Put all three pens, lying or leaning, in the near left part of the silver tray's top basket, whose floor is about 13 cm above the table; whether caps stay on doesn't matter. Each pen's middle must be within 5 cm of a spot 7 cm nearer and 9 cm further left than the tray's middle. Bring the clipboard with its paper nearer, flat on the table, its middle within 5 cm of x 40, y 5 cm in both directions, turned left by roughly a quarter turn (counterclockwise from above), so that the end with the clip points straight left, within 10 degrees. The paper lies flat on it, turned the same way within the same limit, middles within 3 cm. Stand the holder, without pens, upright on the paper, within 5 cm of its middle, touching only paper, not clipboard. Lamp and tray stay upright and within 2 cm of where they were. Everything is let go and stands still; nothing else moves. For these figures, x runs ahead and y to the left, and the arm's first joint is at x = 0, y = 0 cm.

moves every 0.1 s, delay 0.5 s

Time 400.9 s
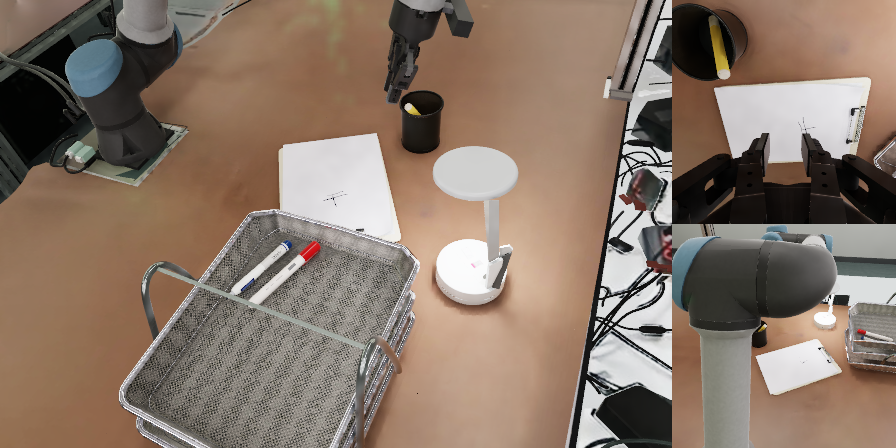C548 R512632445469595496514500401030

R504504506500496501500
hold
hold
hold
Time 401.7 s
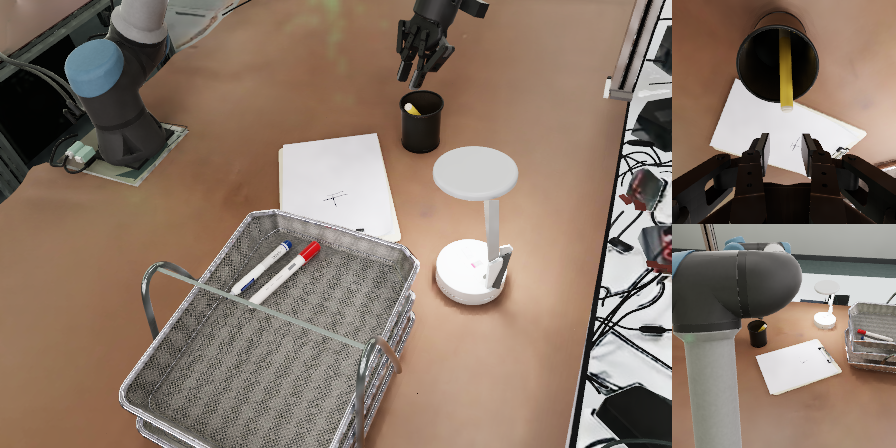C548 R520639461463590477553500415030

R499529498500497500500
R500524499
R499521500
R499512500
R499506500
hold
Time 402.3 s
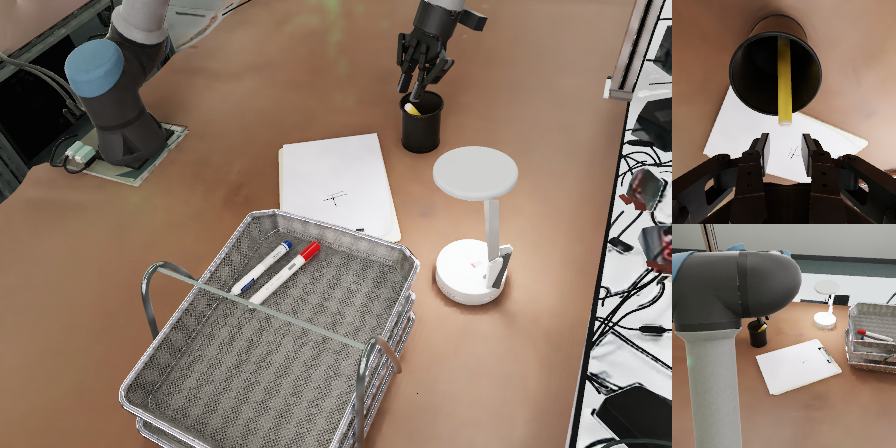C548 R520647461464590476555500416030

hold
R499501500500500501470
R499501500500500501470
R500501500500500500471
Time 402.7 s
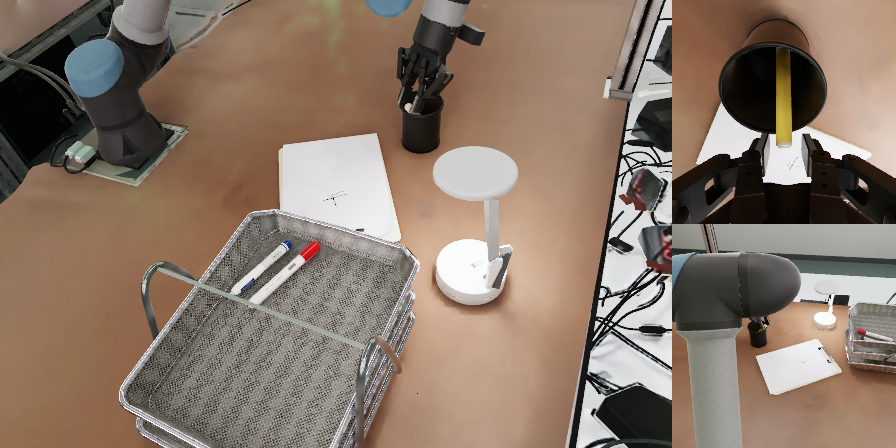C548 R520652460464590476556500417030

R500500500500500500486
R500500501500500500486
R500499501500500500486
hold
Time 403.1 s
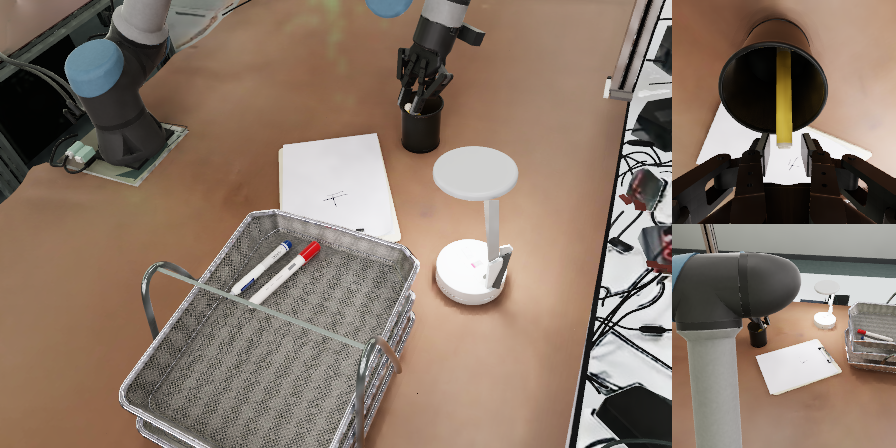C548 R520653460464590476556500417014

hold
hold
hold
hold
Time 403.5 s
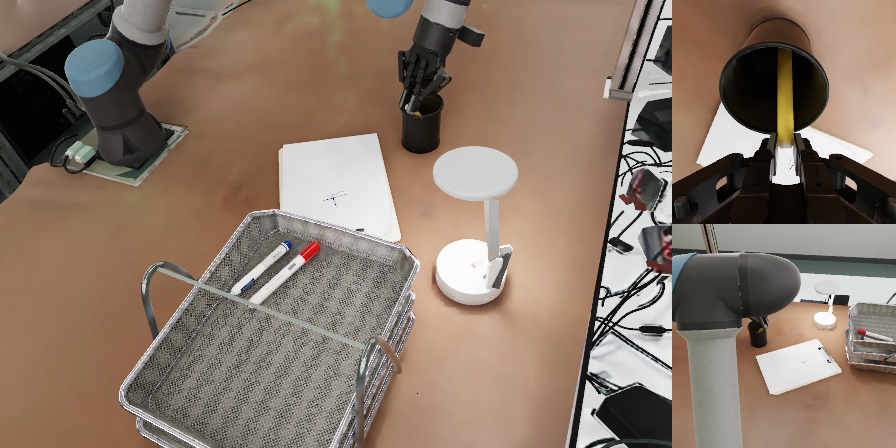C548 R520653461464590476556500417014

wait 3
R495488497
R490477493
R485463490
R484458488501500499490
R486449489504500495490
R488444489506500491490
R487445483507511487490
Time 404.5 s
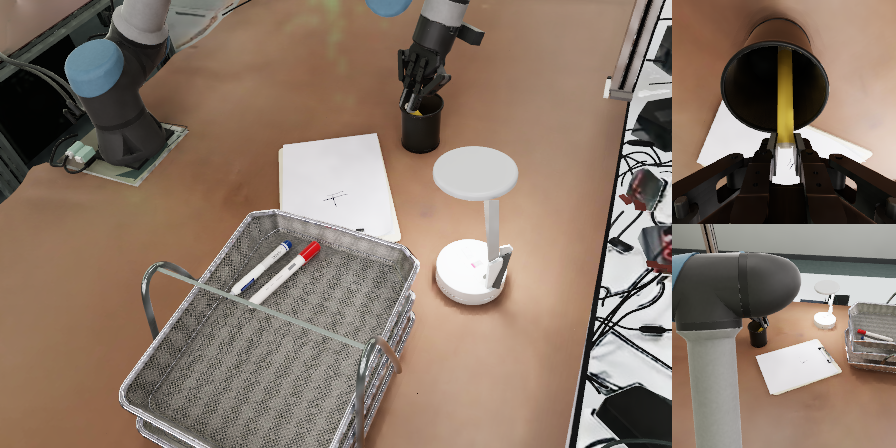C548 R519649460464590476556500417014

R485450475508521486490
R483465466506534487490
R482477463504538490490
R481489461501541493490
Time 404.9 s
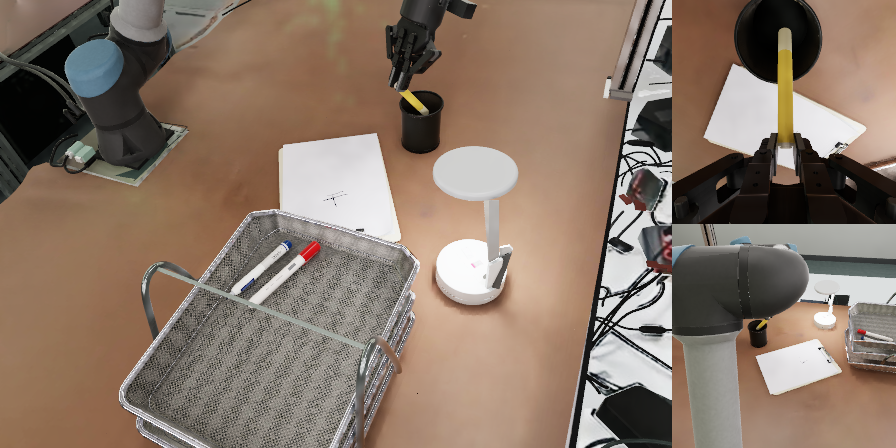C548 R514632457469593480556500417014

R482492461500541494490
R482494461499541494490
R482494461499541494490
R482494461498541494490
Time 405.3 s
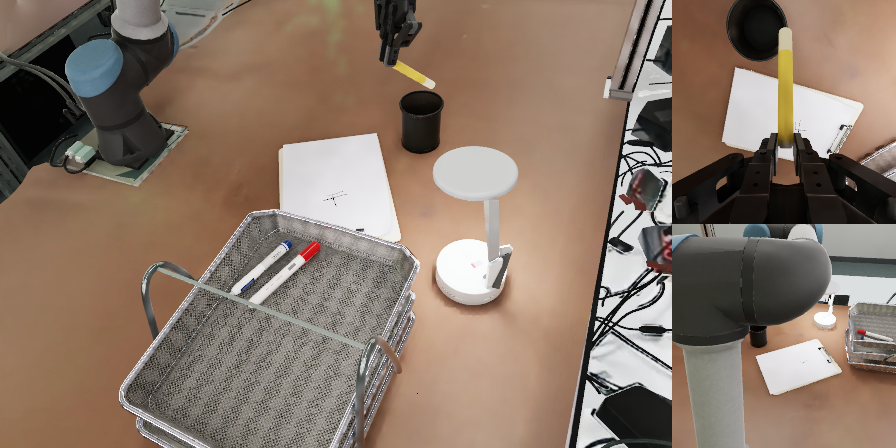C548 R508618447480598495524500403014

R483494460498541495490
R483493460497541495490
R482493460497541496490
R481493460496541496490
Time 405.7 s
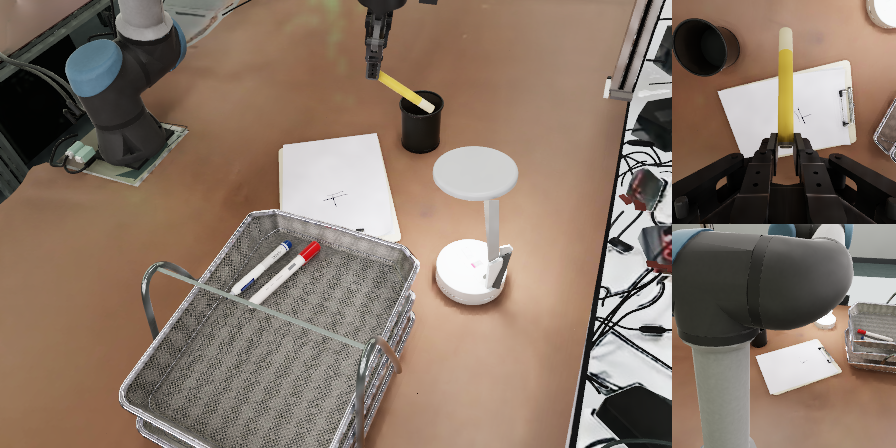C548 R501616433488599503473500404014

R482494460495541497490
R482494460494541497490
R482494460494541498490
R481494459495541499490
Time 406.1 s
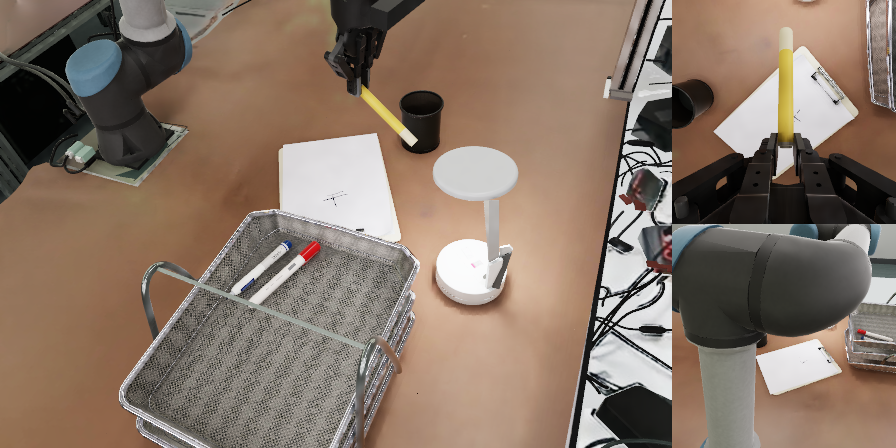C548 R495613419496600504429500430014

R481494459495541499490
R481493459494541500490
R481493459494541501490
R482493460494540502490
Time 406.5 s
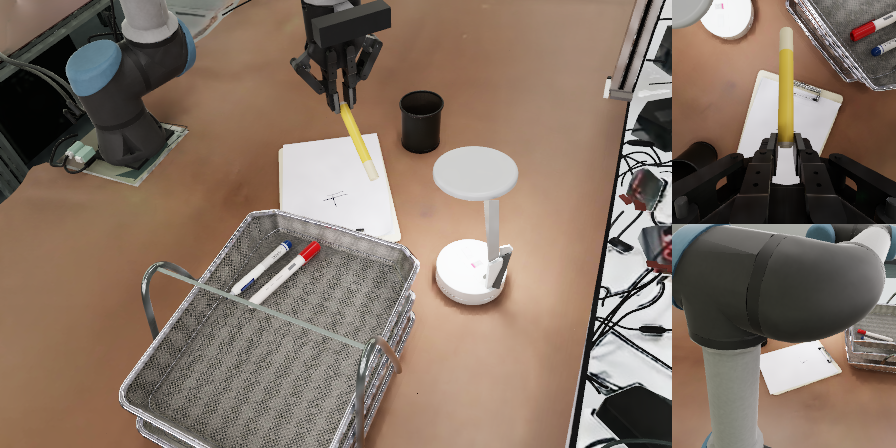C548 R489611405500600498403500474014

R482495461495540502490
R486496468496532502490
R489497475497524502490
R494499487499511501490
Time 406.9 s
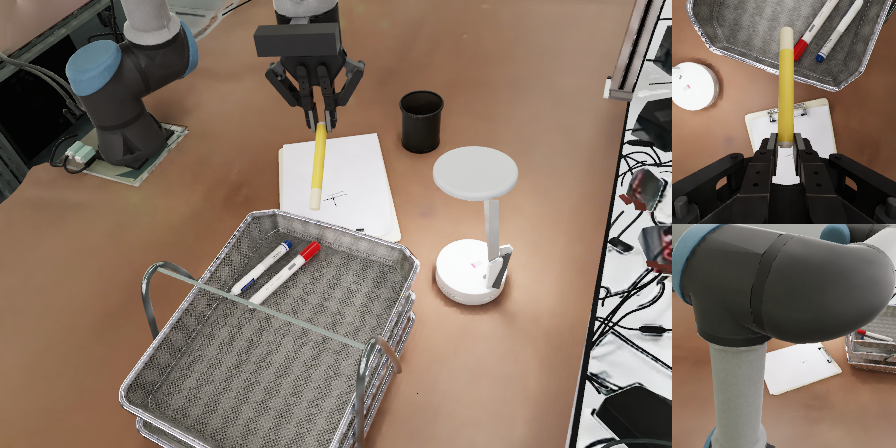C548 R482609392498600492403500525014

R497500493500505501490
R499501497
R499500497
R499501498
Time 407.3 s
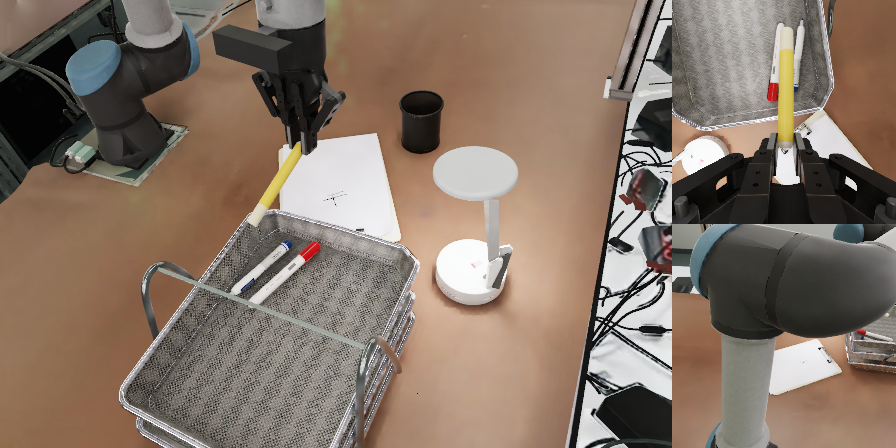C548 R477607381491599489422500562014

R499501498
hold
hold
hold
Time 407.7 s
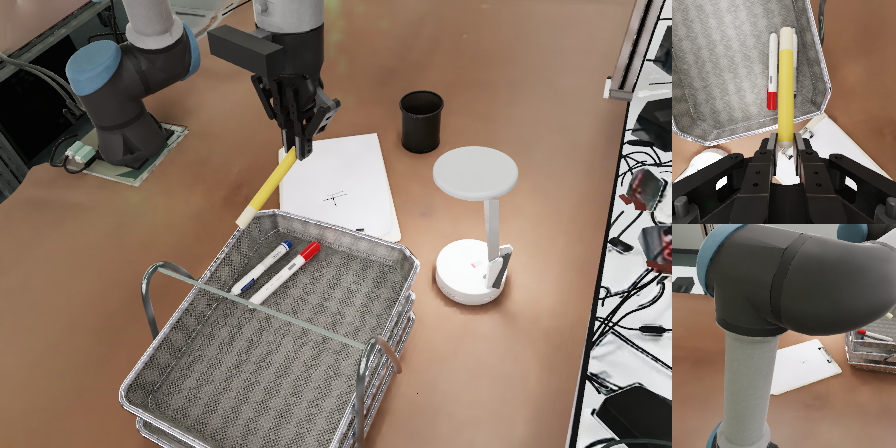C548 R476607379490599489424500565014

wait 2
R498509496498500501490
R495518492496500503490
R491535488494500505490
R489544486493500506490
R491548488493500506490
R493543490494500505490
R495540493495500505490
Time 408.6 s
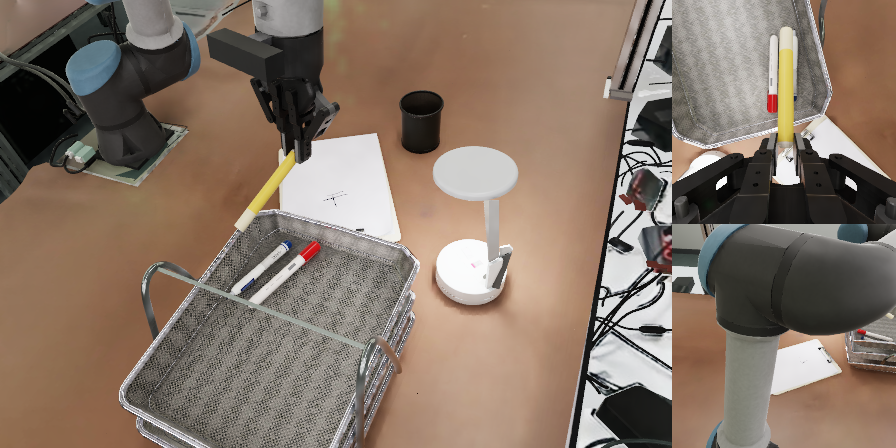C548 R475610377489598487425500566014

R496540495496500504490
R498534498497500503490
R499527500498500502490
R500520501
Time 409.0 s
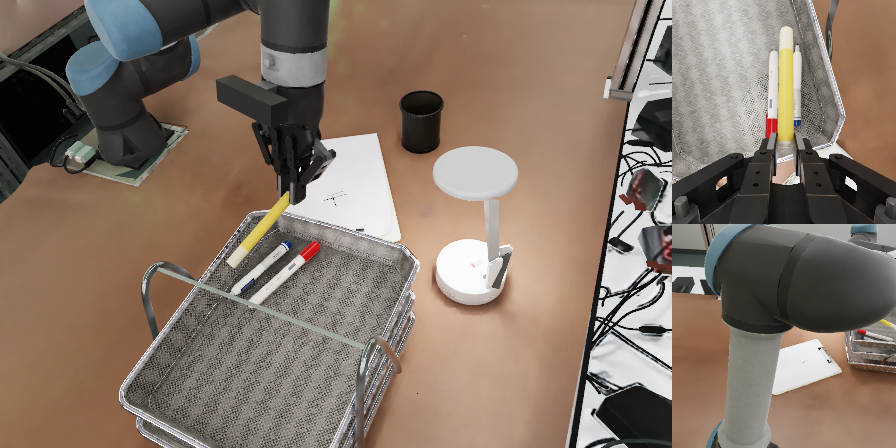C548 R472625372482596478425500566014

R501518502
R501511502
R501506502
R501502502
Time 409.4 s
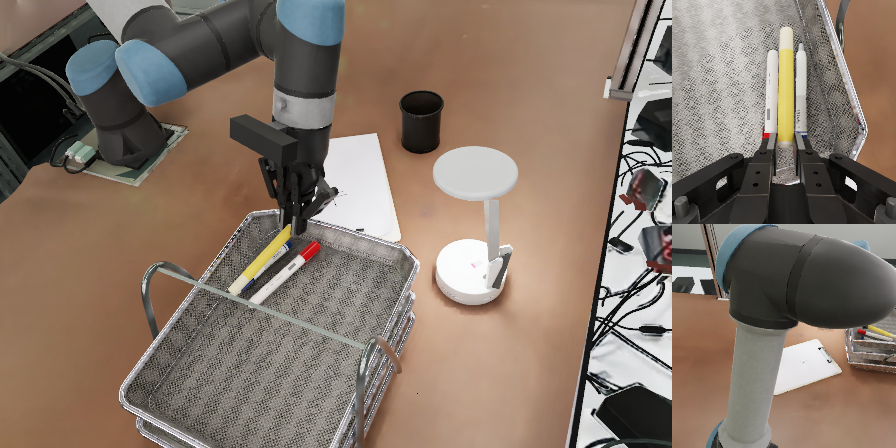C548 R470637370478594474425500566014

R501502502
R501501502500499500514
R501501502500499500511
R500500502500500500511
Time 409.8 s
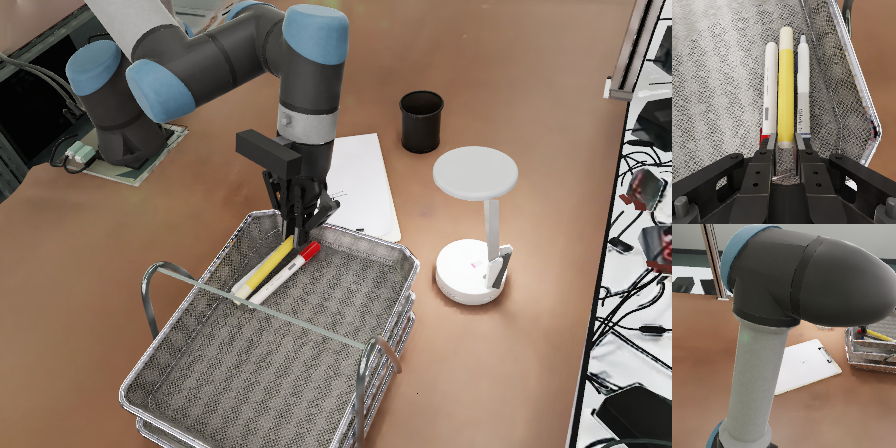C548 R470641370477594474425500566014

hold
hold
hold
hold
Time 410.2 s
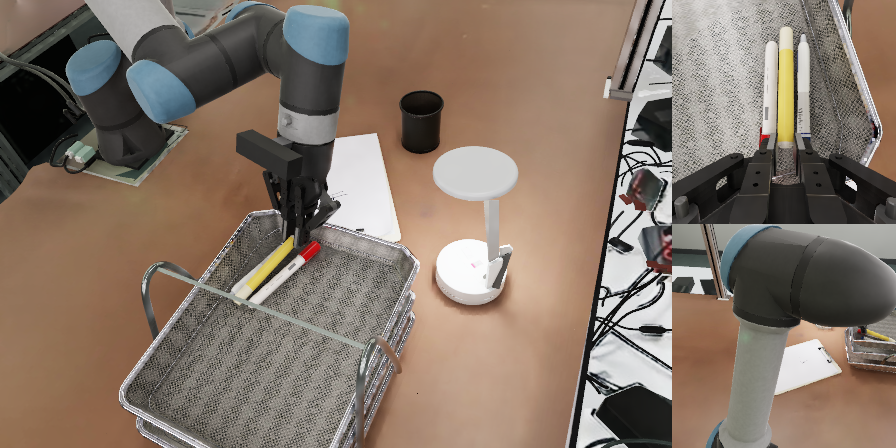C548 R470641370477594474424500565021

hold
R503489505501493499500
R506479511502487499500
R510468519503475498500
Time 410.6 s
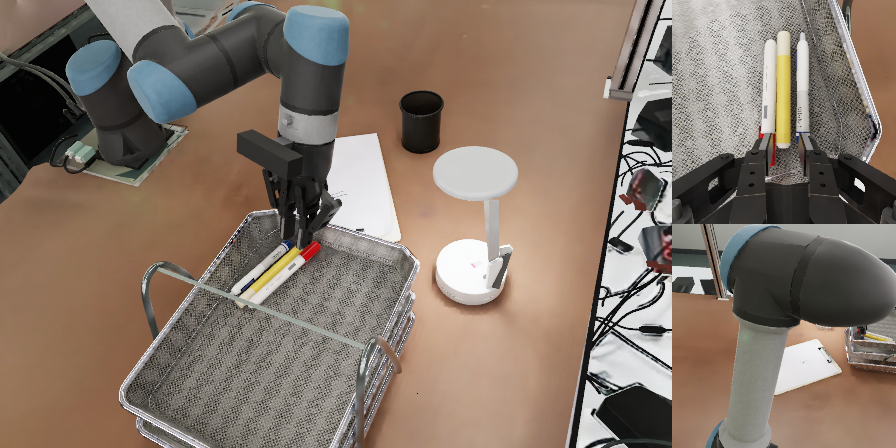C548 R470641371477594474425500566025

R512465524504468498500
R513473524505461497495
R514483522506461498495
R513496519506460499495
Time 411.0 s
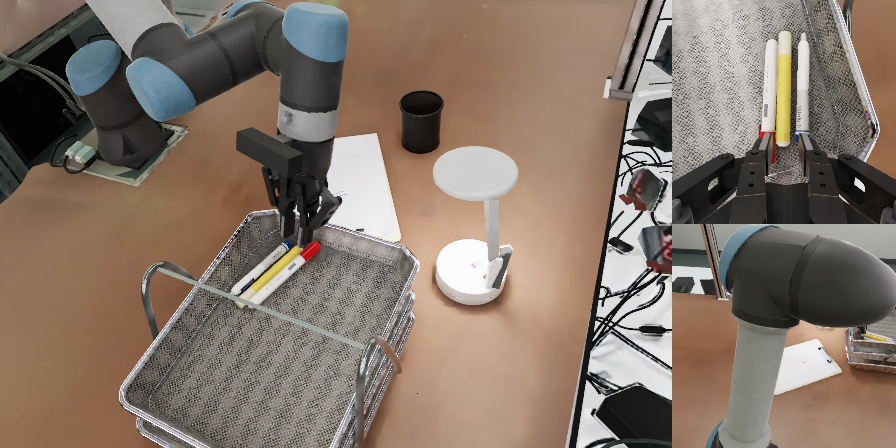C548 R471638372480594474420500560025

R512500518506461500500
R510507516506460501500
R510510515506461501500
R510512514506460502500
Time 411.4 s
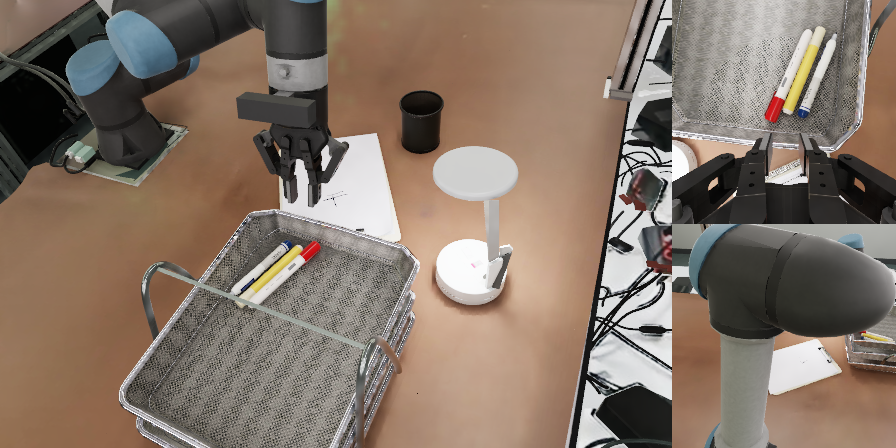C548 R476628381495596474402500520020

R510513514506461502500
R509514513506461504500
R509515513505461504500
R510518513504460505500
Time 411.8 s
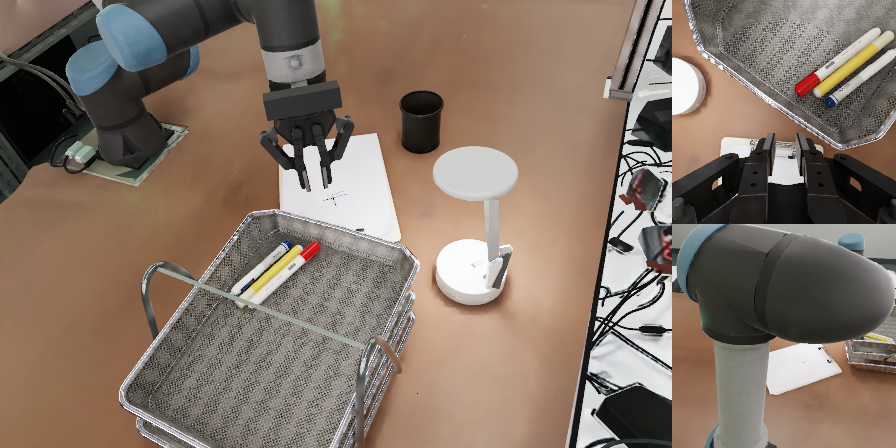C548 R480630387505598481405499470020

R510521513503460505500
R511528513503460506500
R510533513502460506500
R509545511502465505500
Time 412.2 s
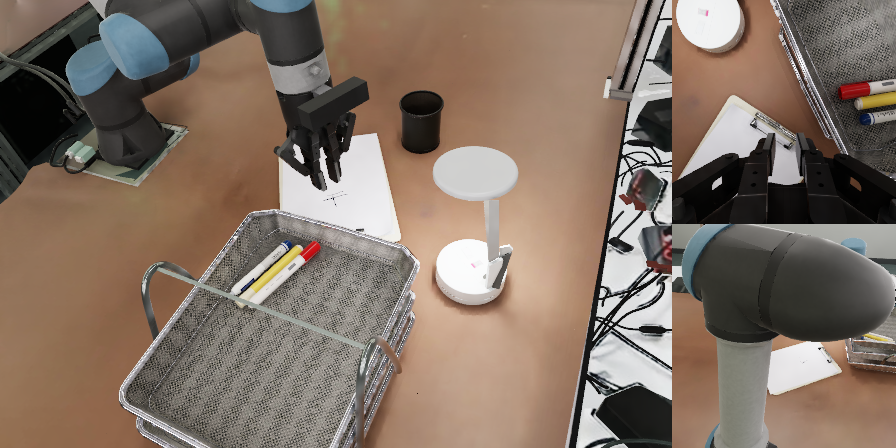C548 R484634393508599492430500428020

R507553508501469504500
R504560504501479502500
R501560502500486501500
R500550500500493500500
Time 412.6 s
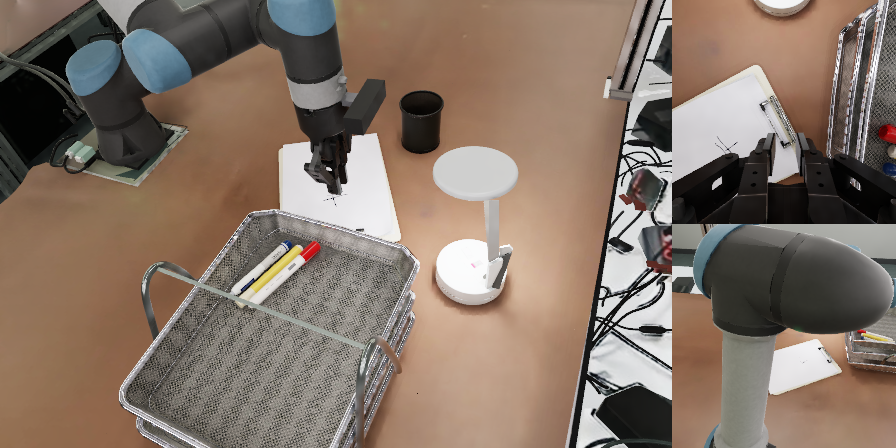C548 R487644398503600499474500403020

R500540500500495501500
R500521500
R499511500
R499502500
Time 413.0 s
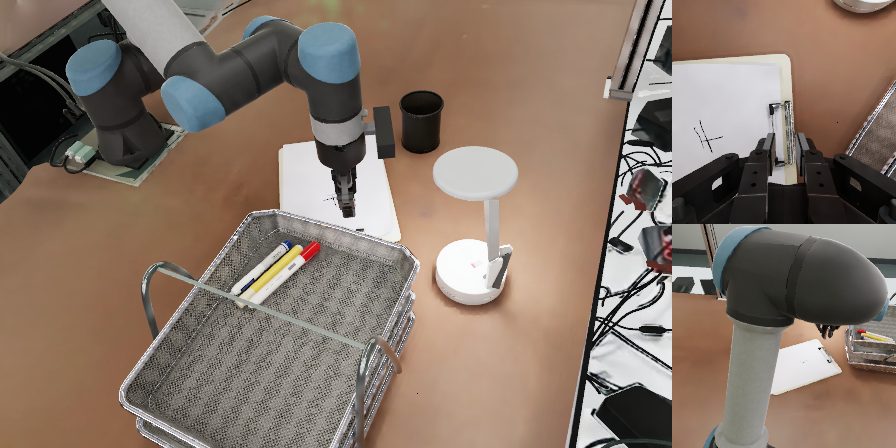C548 R489663400501600500505500400020

R500502500
hold
hold
hold
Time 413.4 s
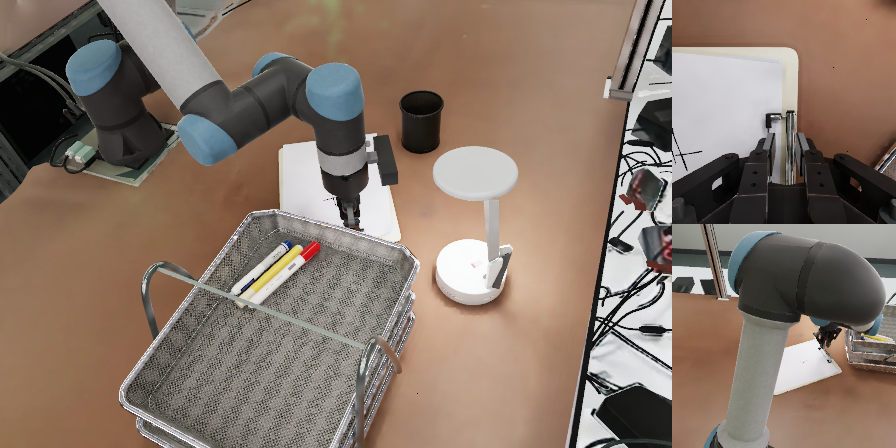C548 R489672400500600500509500400020

hold
R500503496
R501505492
R501508493
R501510496
R500510499
R500509499
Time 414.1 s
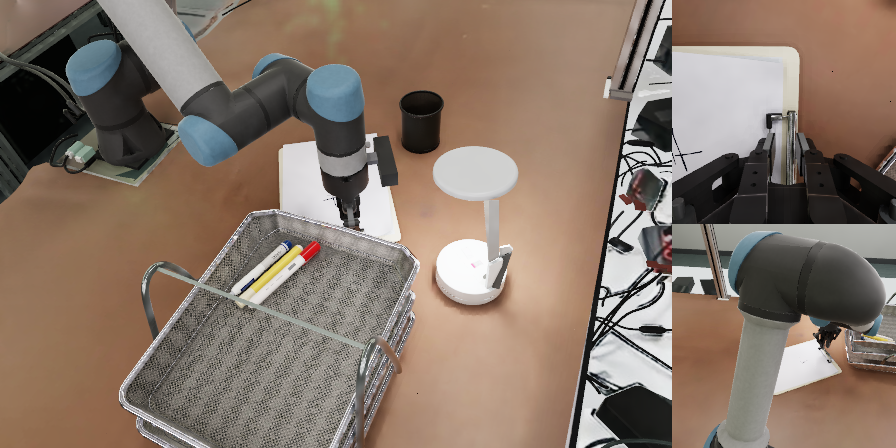C548 R489673400500600500509500400020

R500506499
R499504500
R499503500
R499503500
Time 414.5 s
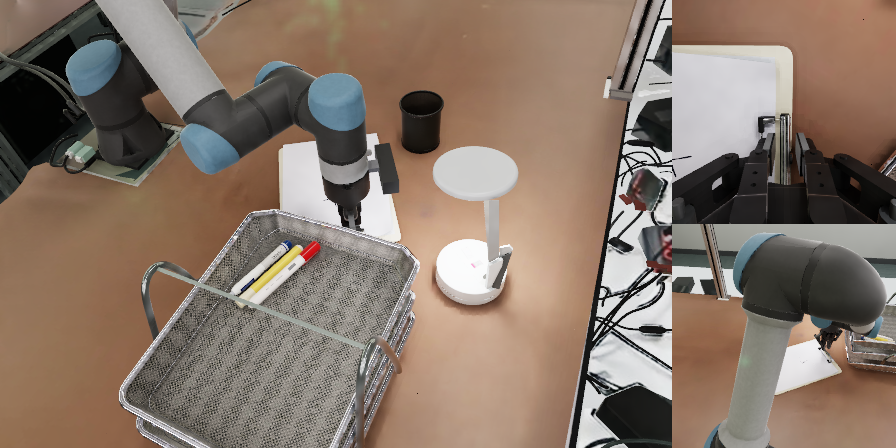C548 R489676398500600500509500400020

R499503500
R498503501
R498503501
R498503500
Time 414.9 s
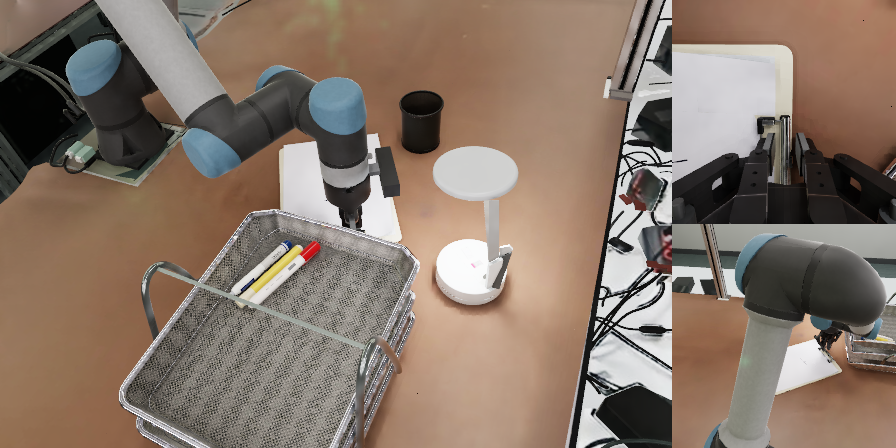C548 R490677398500600500509500400020

R499502500501500500480
R499502500501500500480
R498502501500500500481
R498503500
R497502500
R497501500
R498501501
R498502501
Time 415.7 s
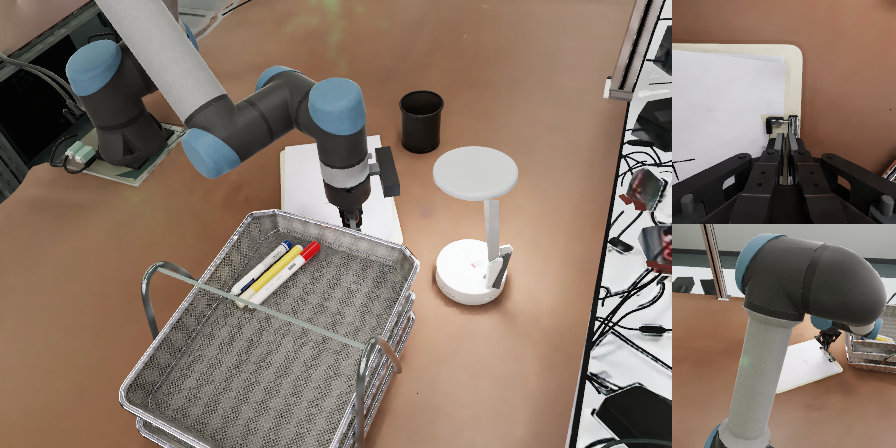C548 R490677398501600500510500400001

R498502501
R498502501
R498501501
R498497501
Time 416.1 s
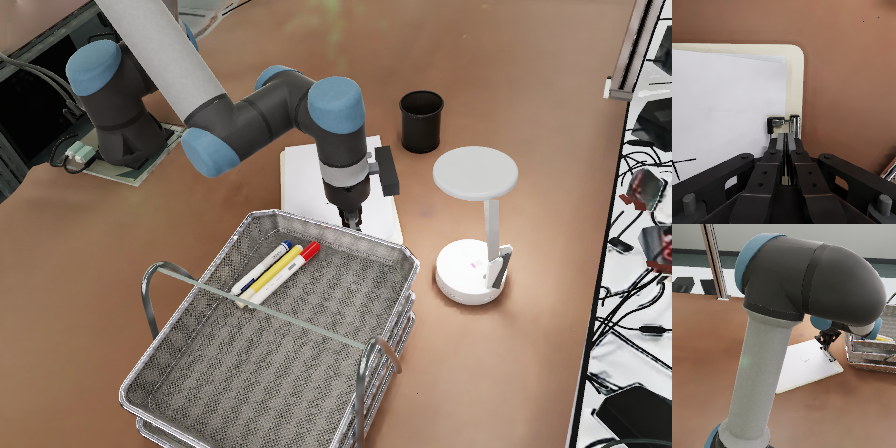C548 R490677398501600499510499400001

R498494501
R498494500
R499496500
R500498499
R500498499
R500498499
R500498499
hold
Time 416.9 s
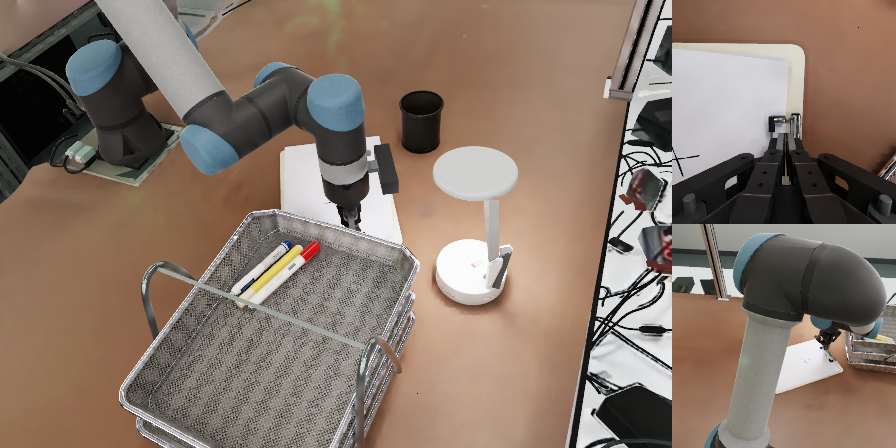C548 R489676399500600500510500400001

hold
R500496499500501500518
R500493499500501500518
R500492500500500500518
R500492500500500500506
R500495500
R501497499
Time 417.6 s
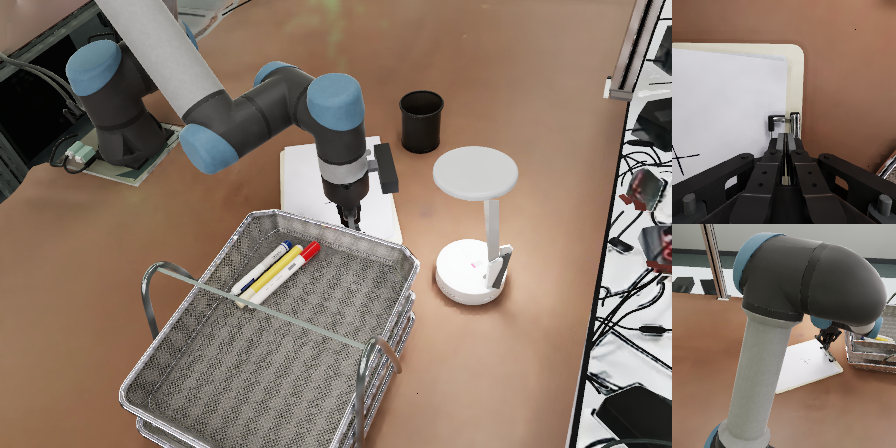C548 R489675398500600500509500400001

hold
hold
hold
hold
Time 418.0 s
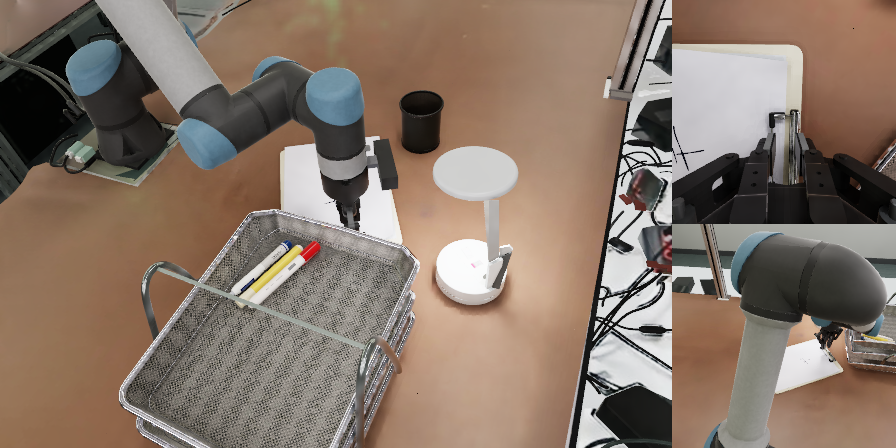C548 R489673398500600500509500400020

R501504496
R502508491
R501511492
R500512496
R500511499
R500511500
R499508500
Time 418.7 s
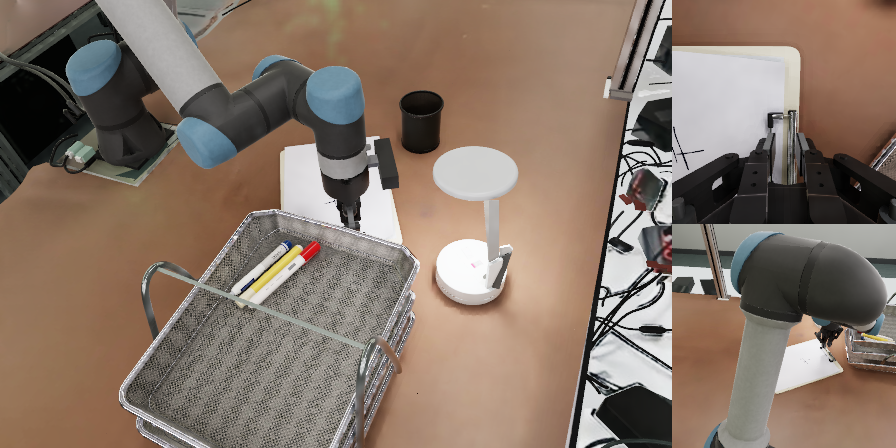C548 R490673397500600500509500400020

R499505501
R499504501
R499505501
R499505501
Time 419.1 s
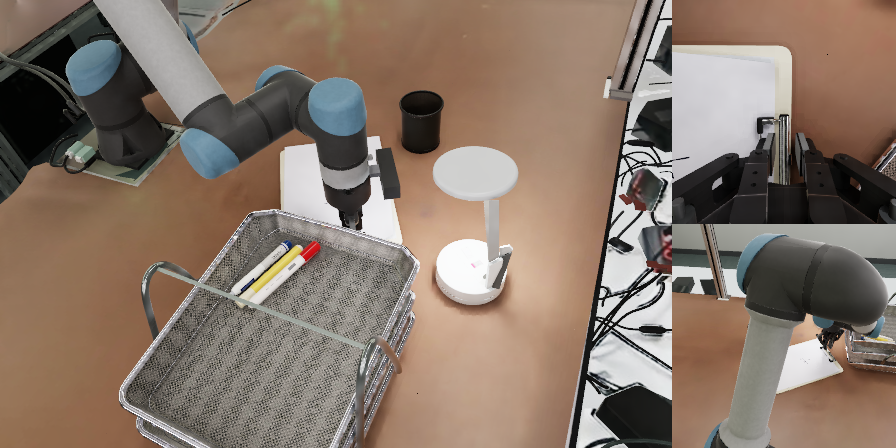C548 R490676396500600500509500400020

R499504501
R499504501
R499504501
R499504501501500500480
R499504501501500500480
R499504501501500501481
R498501502
R498503502
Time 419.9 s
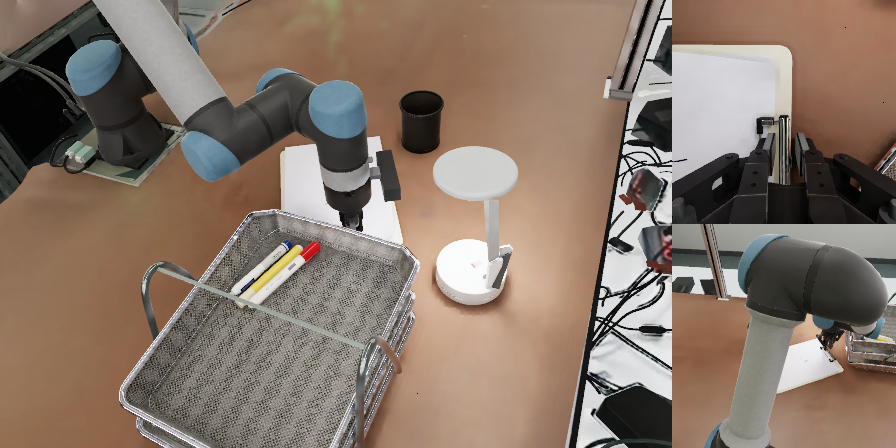C548 R490677396500600500509499400020

R498501503
R499503502
R499503502
R499502502
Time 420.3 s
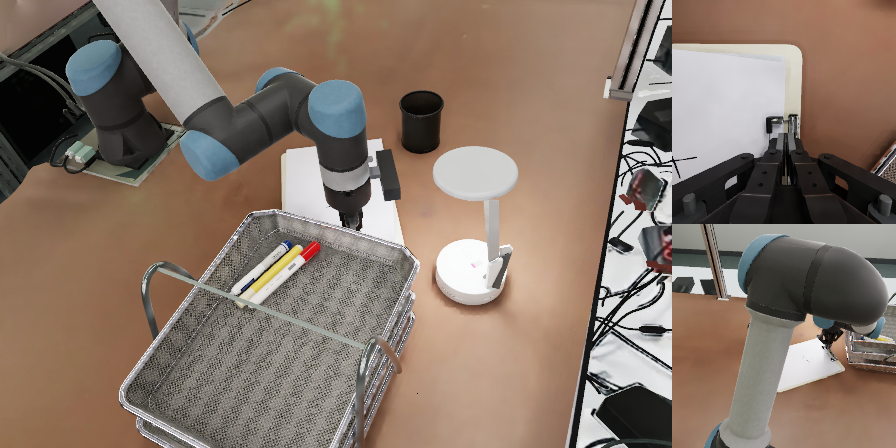C548 R490677395500600500509500400001

R499502502
R500502501
R500498501
R500493501
R500493501
R501495500
R501498500
R501498500
R501498499
